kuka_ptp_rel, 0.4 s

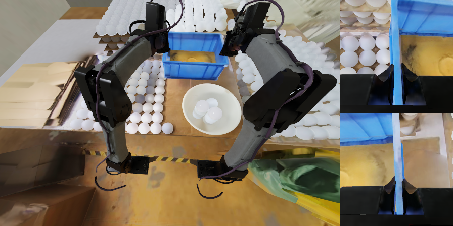R joints -3 126 119 -28 -4 3, 606 -255 199, 83 1 -56, -4 -100 -8, 8. L joints -16 127 120 -22 -9 -13, 607 71 221, 88 -10 -46, -5 -99 14, 11. Camera 56 6 564, 40 4 -91, 6 -100 -2

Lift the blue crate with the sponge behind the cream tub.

R: PTP_REL {A1 -4.31, A2 1.56, A3 1.51, A4 -0.54, A5 -3.55, A6 -1.97}
R: GRIP(0.4)
L: PTP_REL {A1 -3.91, A2 4.22, A3 5.89, A4 -2.39, A5 -3.26, A6 -2.04}
L: GRIP(0.0)
